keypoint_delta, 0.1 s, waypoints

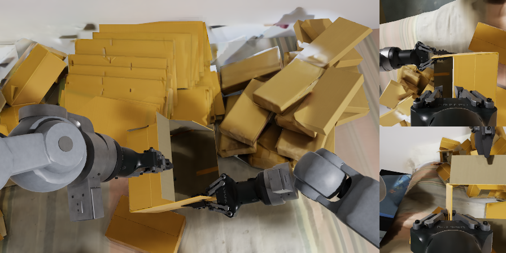R -11 780 219, -91 41 -7, -15 -16 98, 3. L -50 659 259, 45 85 26, -88 47 2, 26. Camera 995, 0 88 47, 100 0 0

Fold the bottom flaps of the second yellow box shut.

R499499500500499504501501495 L515501481496503498504499497
